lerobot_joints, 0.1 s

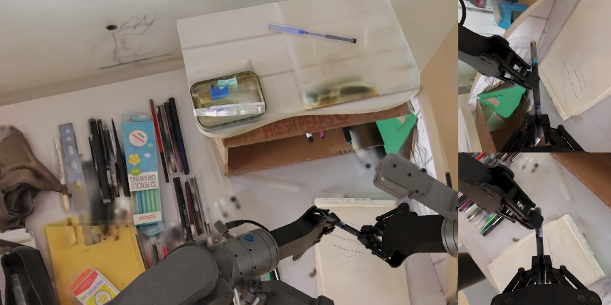R joints -2 60 -32 -116 34 41 27, 296 -131 99, 19 57 -80, 85 -50 -16, 7. L joints -19 37 66 -109 46 2 -28, 317 -82 104, 32 -76 -56, -43 41 -80, 10. Camera 150 80 905, 34 -3 -94, -8 -100 0
{"right_j1.pos": -1.7, "right_j2.pos": 60.4, "right_j3.pos": -32.1, "right_j4.pos": -116.4, "right_j5.pos": 34.3, "right_j6.pos": 41.2, "right_j7.pos": 27.3, "right_grip.pos": 9, "left_j1.pos": -18.8, "left_j2.pos": 36.9, "left_j3.pos": 66.1, "left_j4.pos": -108.8, "left_j5.pos": 45.9, "left_j6.pos": 2.5, "left_j7.pos": -27.8, "left_grip.pos": 14}

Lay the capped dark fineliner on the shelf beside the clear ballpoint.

{"right_j1.pos": -1.6, "right_j2.pos": 60.4, "right_j3.pos": -32.1, "right_j4.pos": -116.4, "right_j5.pos": 34.2, "right_j6.pos": 41.2, "right_j7.pos": 27.3, "right_grip.pos": 0, "left_j1.pos": -18.8, "left_j2.pos": 36.9, "left_j3.pos": 66.1, "left_j4.pos": -108.8, "left_j5.pos": 45.9, "left_j6.pos": 2.5, "left_j7.pos": -27.7, "left_grip.pos": 31}
